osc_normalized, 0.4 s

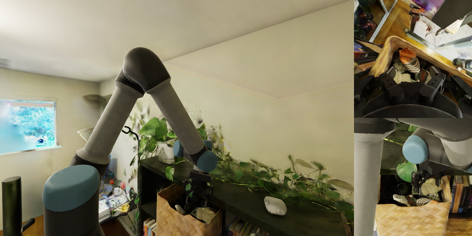R 464 -69 -24, -20 0 -98, -52 85 10, 80. Camera -78 -440 413, 73 69 -5, 69 -72 3

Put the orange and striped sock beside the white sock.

[0.000, -0.005, -0.124, 0.000, 0.000, 0.000, -0.88]
